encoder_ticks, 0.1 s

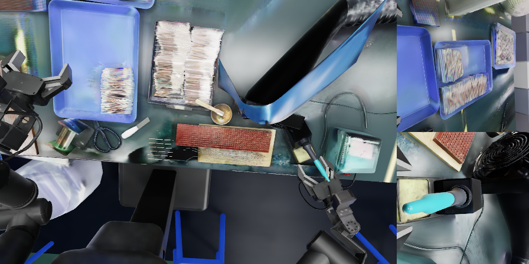R joints 46 -25 -48 -95 -12 4 63, 176 -553 58, 65 32 -69, 44 -90 0, 69. L joints -1 14 4 -141 28 83 8, 457 209 192, 79 -17 -59, -20 -98 2, 107. Camera 447 -154 797, -25 -2 -97, 7 -100 1
2574,1759,1496,972,1909,2093,2770,69,2038,2212,2095,439,2370,2990,2137,107

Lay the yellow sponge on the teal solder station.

2564,1751,1506,982,1913,2089,2771,70,2038,2212,2095,439,2370,2990,2137,107
